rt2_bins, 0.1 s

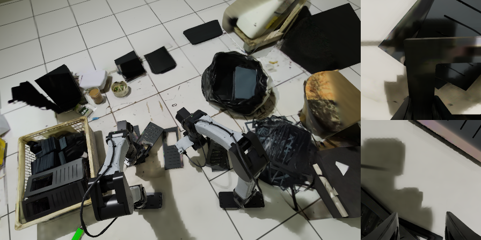R 248 -27 78, -3 -3 -100, 81 59 -4, 44. L 183 264 66, -4 -1 -100, 85 -52 -3, 19. Camera -85 28 963, 47 1 -88, -1 -100 -2

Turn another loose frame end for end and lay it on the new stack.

0 121 120 129 128 128 138 139 131 126 128 128 128 113 240
